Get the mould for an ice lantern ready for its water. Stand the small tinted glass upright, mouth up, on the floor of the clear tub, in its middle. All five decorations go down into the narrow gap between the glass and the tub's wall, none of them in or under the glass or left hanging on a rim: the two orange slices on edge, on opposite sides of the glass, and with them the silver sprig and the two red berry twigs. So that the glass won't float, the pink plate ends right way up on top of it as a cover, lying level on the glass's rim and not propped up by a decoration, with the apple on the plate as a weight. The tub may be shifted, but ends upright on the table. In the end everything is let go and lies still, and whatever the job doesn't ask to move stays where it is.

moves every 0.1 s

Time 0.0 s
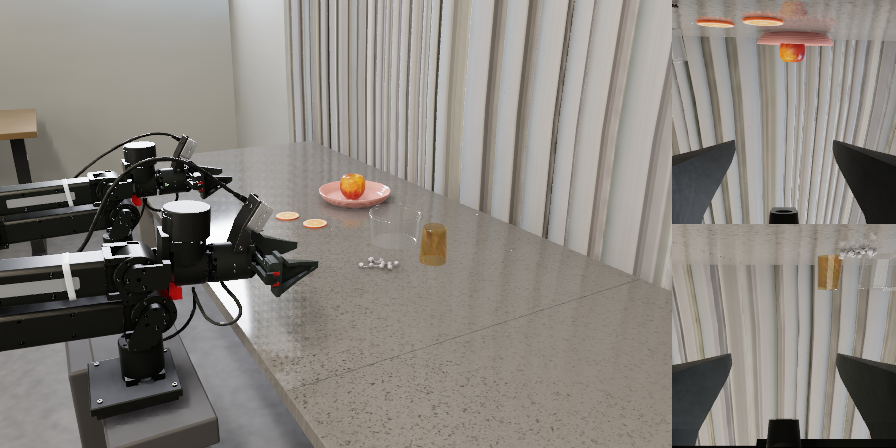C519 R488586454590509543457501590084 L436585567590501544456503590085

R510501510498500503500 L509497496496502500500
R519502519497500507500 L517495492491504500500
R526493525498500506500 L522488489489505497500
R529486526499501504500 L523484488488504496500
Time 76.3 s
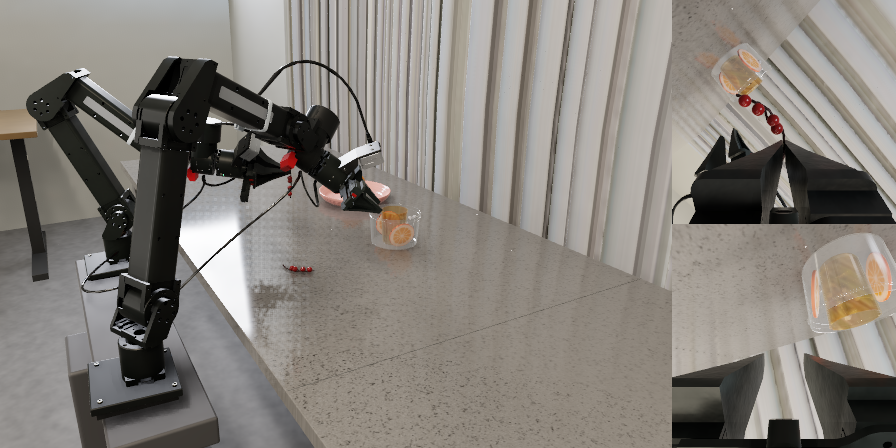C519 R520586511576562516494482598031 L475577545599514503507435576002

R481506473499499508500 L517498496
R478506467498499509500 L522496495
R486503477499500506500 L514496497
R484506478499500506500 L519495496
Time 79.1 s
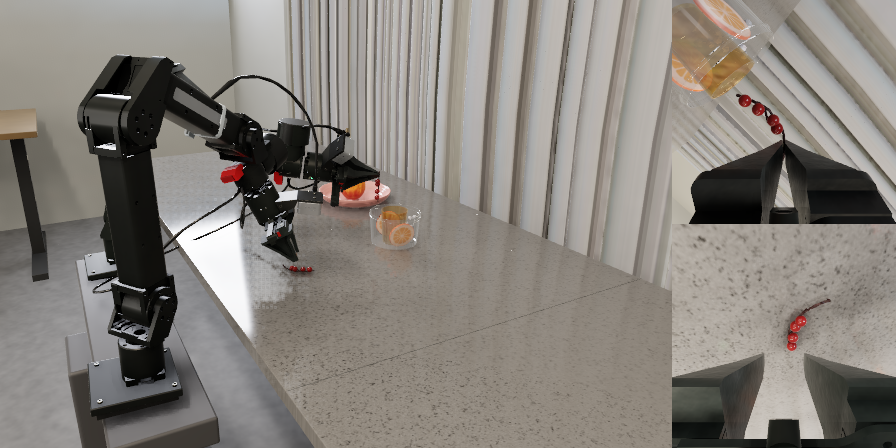C519 R481603493542590511496489599031 L521576535599514502508434575002

L501503500
L501503500
L501504500
L501503500
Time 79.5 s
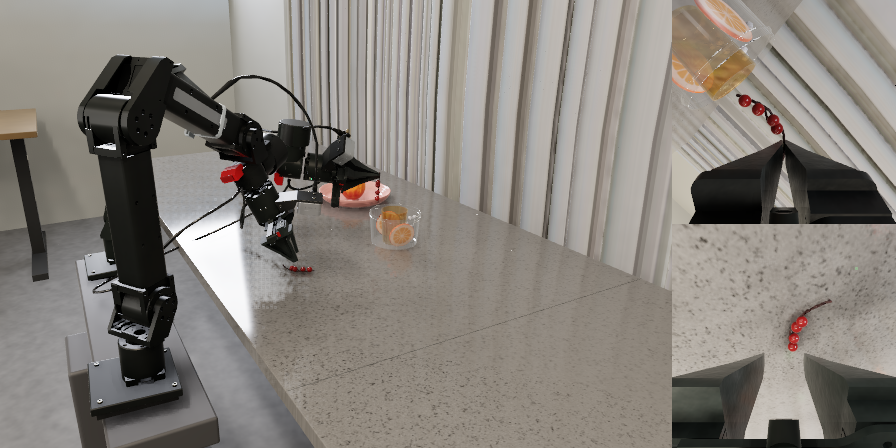C519 R481604493542590511497490599031 L521577535599514502508434575002

hold
hold
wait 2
L500512500
L500521500500500499499
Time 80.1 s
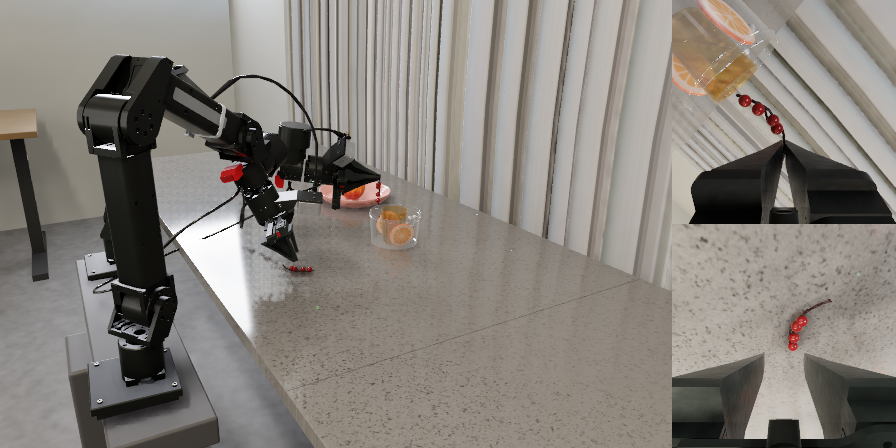C519 R481603493542590511497489599031 L522579535599514502507434575002

L499523500
L499517500
L500512499
L500513499
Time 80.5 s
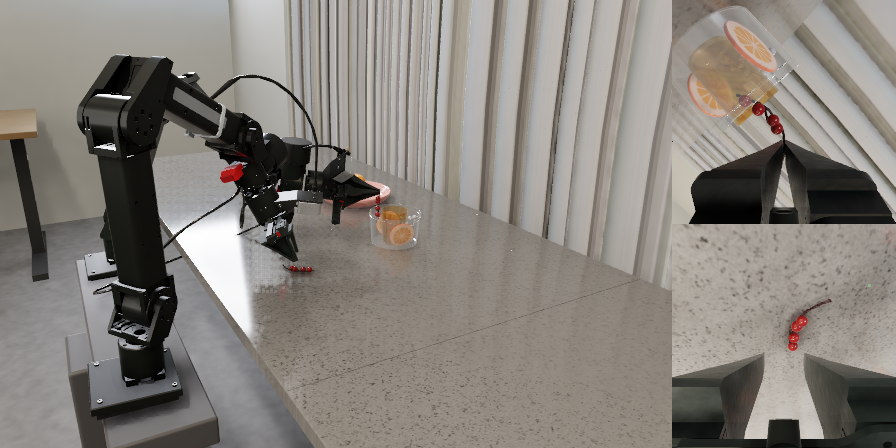C519 R481603493542590511497489599031 L522586535599513502507434575002

L499512500
L499510500
L499509500
L499509500
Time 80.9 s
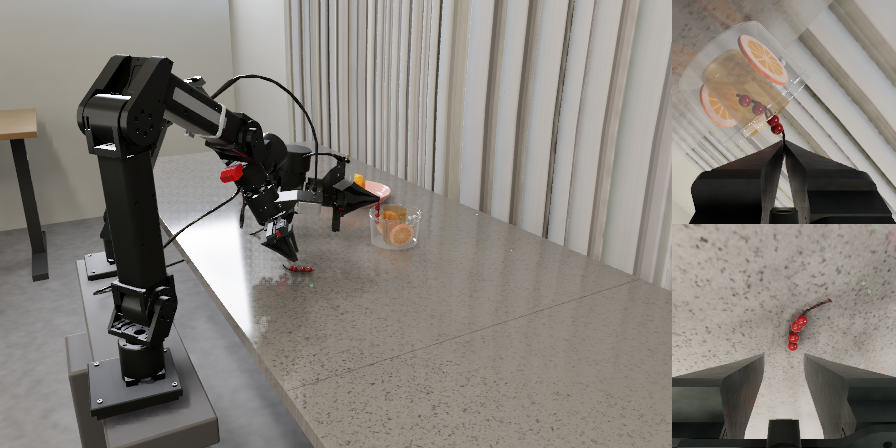C519 R481603493542590511497489599031 L521590534599513502507434575002

L500509500
L500508500
L499505500
L499503500
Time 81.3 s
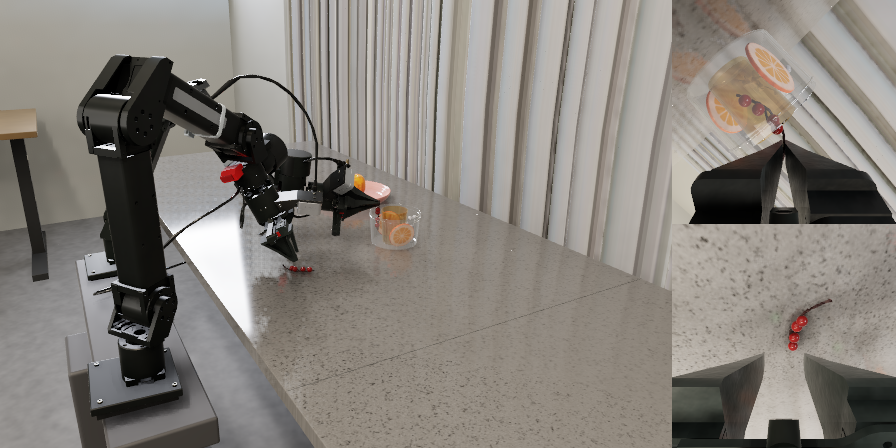C519 R481603493542590511497489599031 L522592534599513502507434575002

L499502501
L499502501
L499502500
L499502500
hold
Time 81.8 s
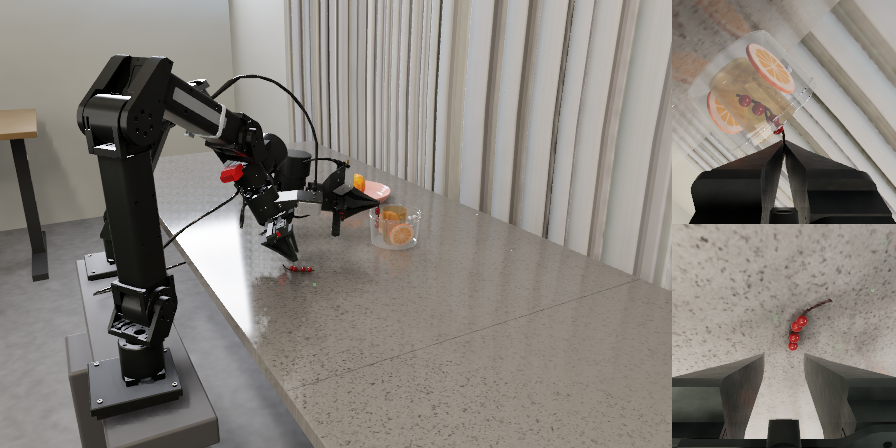C519 R481603493542590511497489599031 L521592534599513502507434575002

hold
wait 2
L500500500500500500514
L500500500500500500509
L500500500500500500505
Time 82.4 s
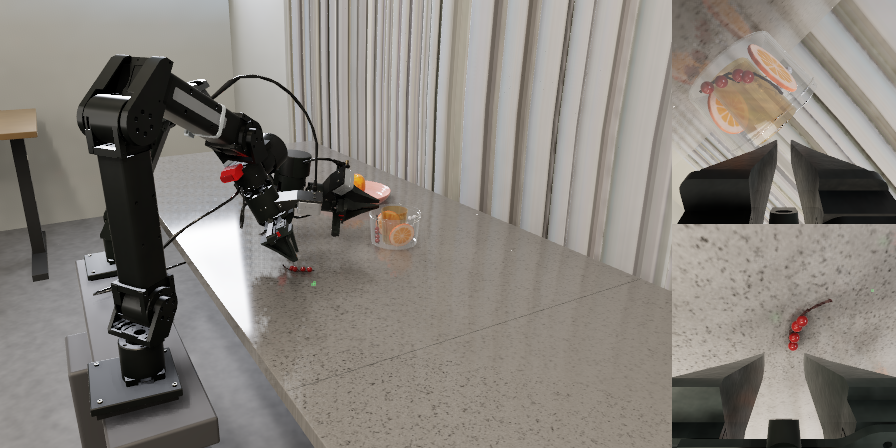C519 R481603493542590511497489599031 L521592534599513502507434575011

hold
hold
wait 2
L500499500
L500489500
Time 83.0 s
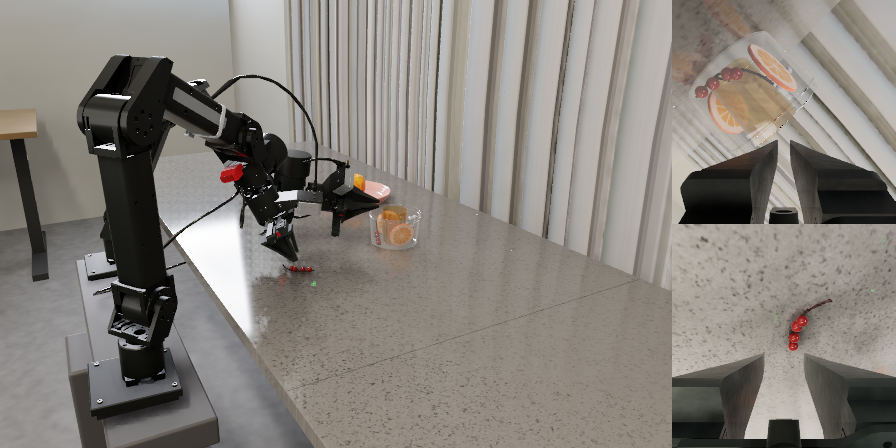C519 R481603493542590511497489599031 L521592534599514502507434575010

L500478500
R502500501499499506500 L495475509502500503514
R503500502498499510500 L491480518505500507514
R503501503497498514500 L486495528508500512508
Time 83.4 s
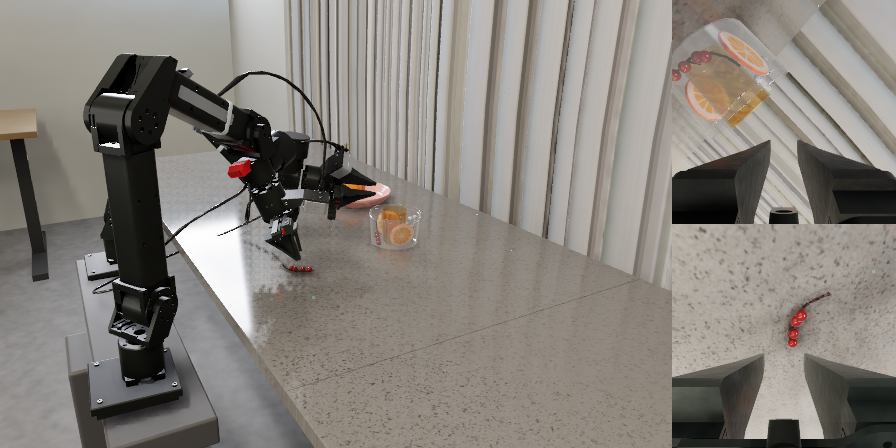C519 R482603493536593510498491600031 L519584539598519504510433573023

R501502503497497516500 L483503532510500514500
R500502502497497515500 L484506527509501512500
R499502503497497516500 L483509527509501512500
R499502503497497516500 L482510528509502512500
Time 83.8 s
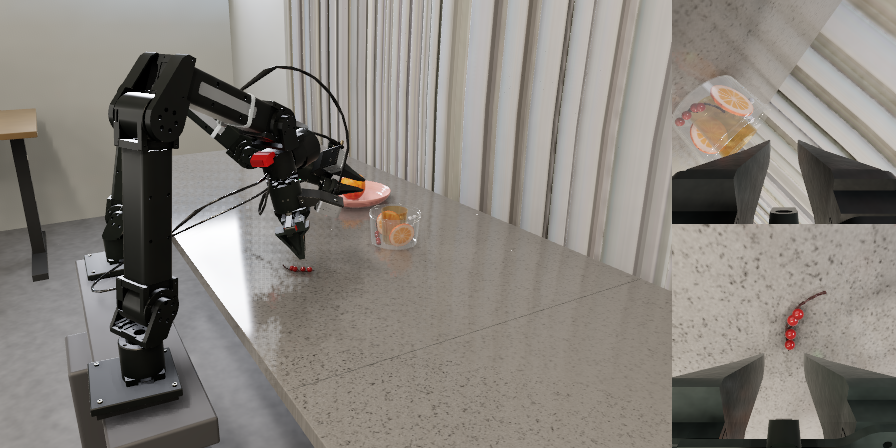C519 R484603494519598506498494600031 L513587551594533507520428566023

R499502502497497515500 L484508526508501511500
R499502502497497515500 L483509527508501512500
R500501503497497516500 L483509528509502513500
R500501502497497515500 L484507526509502511500
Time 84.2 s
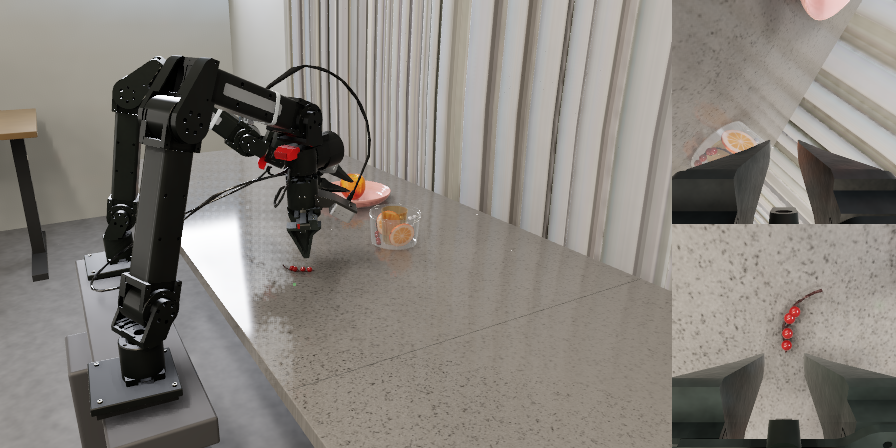C519 R486603495502600503496497600031 L506591562588547511531426560023

R499501502497497516500 L484508527509501511500
R499501502497497517500 L483509527509502512500
R498501501497498516500 L484507526508502511500
R496501500498498510500 L484507526508502511500
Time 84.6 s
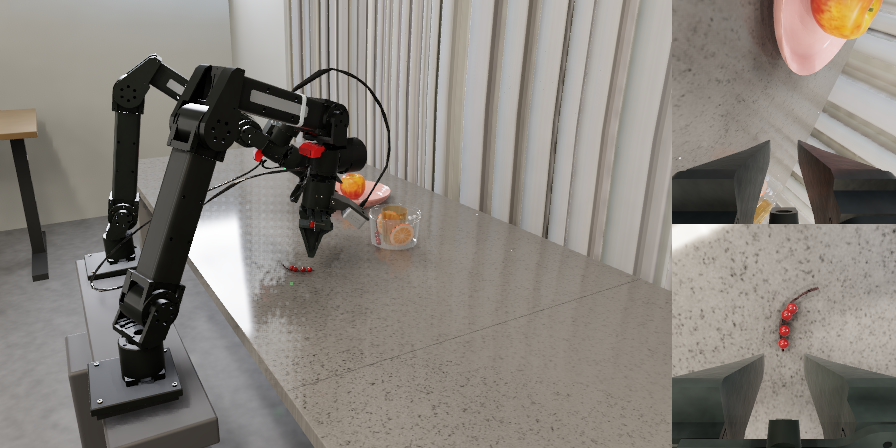C519 R487603496486599499495500600031 L500594574580558517542426552023

R495500500499499505500 L483508527509502511500
R496500501 L485508526508502510500
R497501502 L484510527508501511500
R497501501 L484510527508501512500
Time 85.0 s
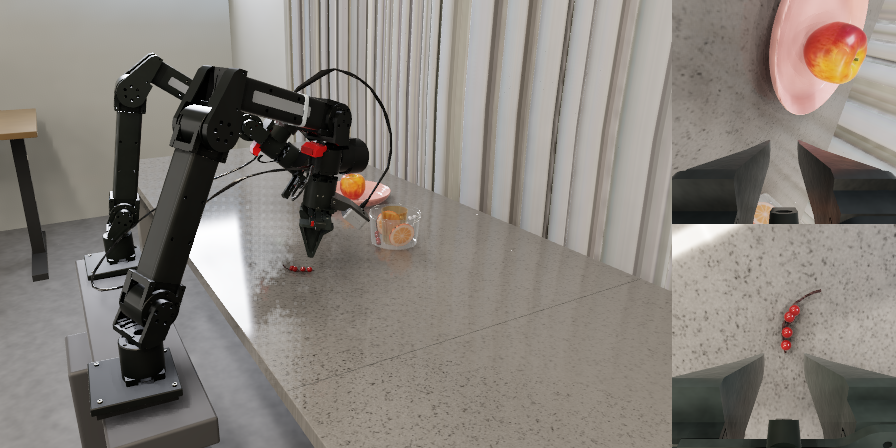C519 R487603496484599499494500600031 L494598584572566523552428545023

R497501501 L484510526508501512500
R497501501 L490506516505501508500
R498501501 L492505513504501506500
L493504513504501505500
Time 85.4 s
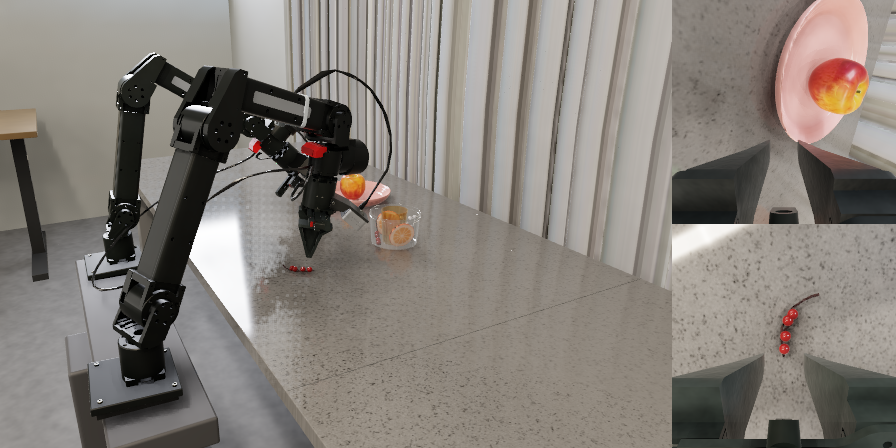C519 R486603496483599499494500600031 L490600591565571527559431541023

L492504514504501506500
L493504512503501505500
L495503508503501504500
L496502507502501503500
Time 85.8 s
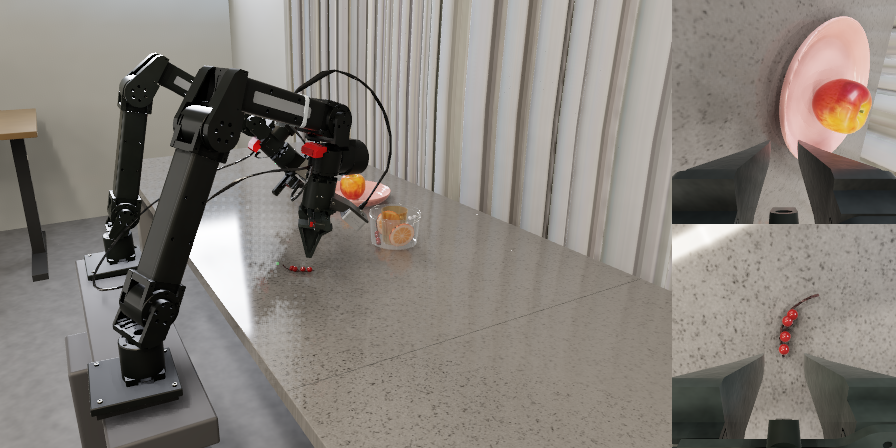C519 R486603496483599499494500600031 L487602595561574530563432538023

L496501507502501503500
L496502507502501503500
L496502507502501503500
L497501505502501503500
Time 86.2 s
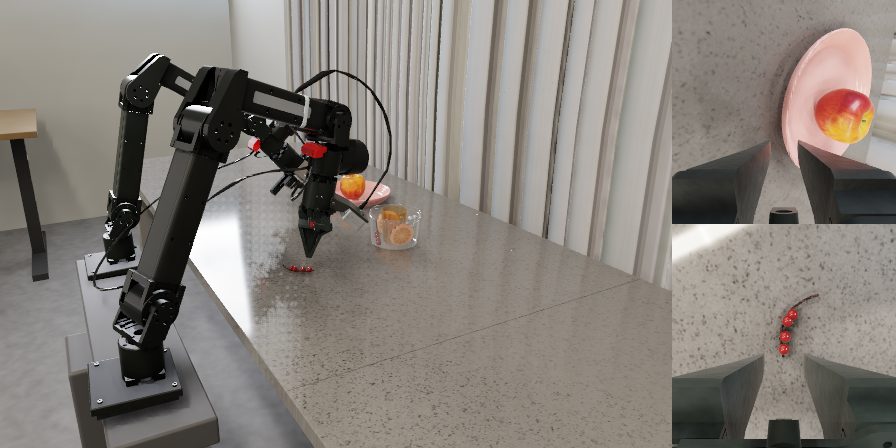C519 R486603496483599499494500600031 L486602597559575531565434537023

L499500503
hold
hold
hold
hold
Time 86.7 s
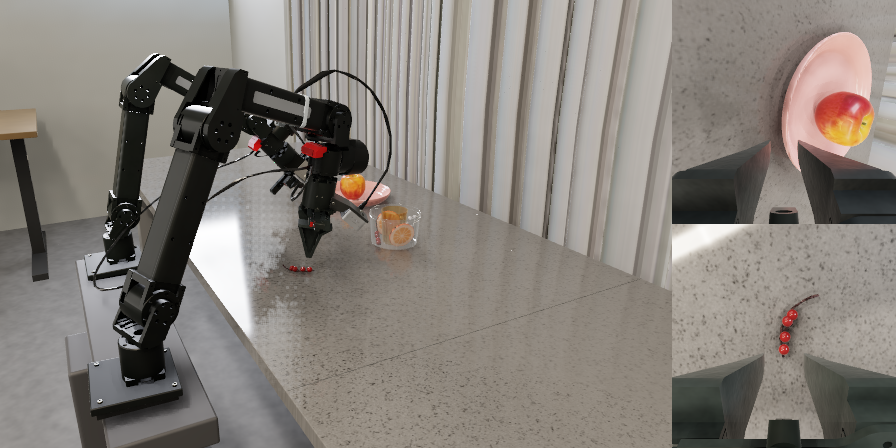C519 R486603496483599499494500600031 L486602598558575532566434536023

hold
hold
hold
R500507500
R500513500
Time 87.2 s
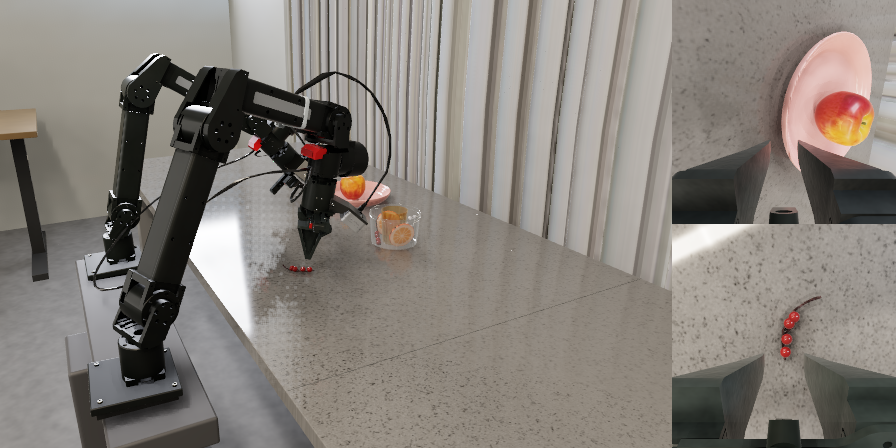C519 R486605496482598498494501600031 L486602598558575532566434536023

R501515501
R502513502
R502510502
R502508501
